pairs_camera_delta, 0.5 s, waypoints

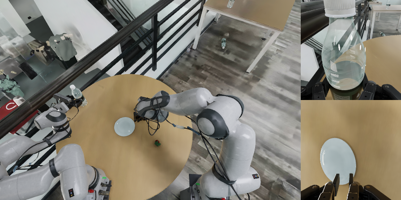R -96 146 1213, -53 50 69, 84 20 50, 23. L -536 -25 1272, 37 -50 79, 92 34 -21, 61. Camera 1194, -1 -53 -85

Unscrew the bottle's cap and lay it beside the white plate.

R: position x=+2 y=-10 z=-15 rotation rx=-0.6 ry=+3.9 rz=+1.1 grip=+1 | L: position x=+18 y=+8 z=-5 rotation rx=+0.1 ry=+2.0 rz=+3.1 grip=-40
